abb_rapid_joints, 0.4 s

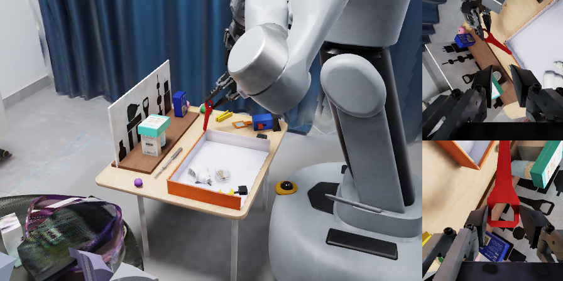R joints -23 39 -71 96 -36 -26 2, 421 -105 120, 65 43 -63, 44 47 77, 40. L joints 37 -42 30 -136 46 29 67, 314 27 313, 37 -38 -85, -67 52 -53, 25. Camera -54 1102 756, 32 -80 -51, -93 -36 -1
T_ROB_R: MoveAbsJ [-22.9,38.8,-70.6,96.1,-35.6,-26.0,2.3], vmax, fine, tool0;
T_ROB_R: g_MoveTo 39.5;
T_ROB_L: MoveAbsJ [37.0,-42.4,30.0,-136.2,46.4,29.3,67.1], vmax, fine, tool0;
T_ROB_L: g_MoveTo 24.7;

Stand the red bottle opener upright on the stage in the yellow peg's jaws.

T_ROB_R: MoveAbsJ [-24.6,37.6,-72.1,94.2,-52.3,-26.8,6.9], vmax, fine, tool0;
T_ROB_R: g_MoveTo 0.0;
T_ROB_L: MoveAbsJ [39.7,-43.5,27.1,-136.1,48.0,27.7,68.7], vmax, fine, tool0;
T_ROB_L: g_MoveTo 23.6;
